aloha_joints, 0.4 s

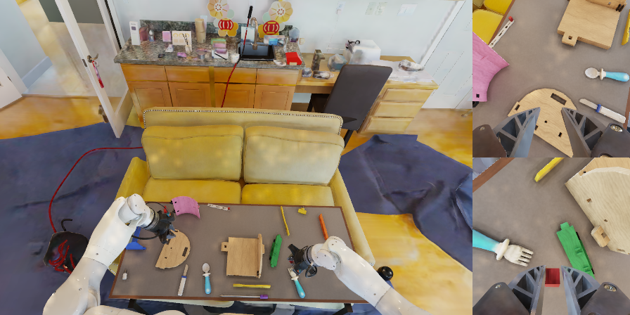R joints -48 -11 28 -118 -14 -12 56, 360 -217 300, 19 32 -93, 64 68 37, 16. L joints 15 -9 -15 -92 -27 29 -75, 415 326 407, 15 -39 -91, -93 -37 0, 25. Camera -59 54 1451, 67 1 -74, 5 -100 3
[0.258, -0.160, -0.259, -1.611, -0.470, 0.514, -1.301, 0.31, -0.830, -0.184, 0.493, -2.052, -0.243, -0.213, 0.980, 0.19]

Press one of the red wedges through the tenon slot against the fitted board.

[0.256, -0.158, -0.261, -1.609, -0.470, 0.513, -1.303, 0.32, -0.775, -0.372, 0.521, -1.826, -0.004, -0.125, 1.113, 0.00]
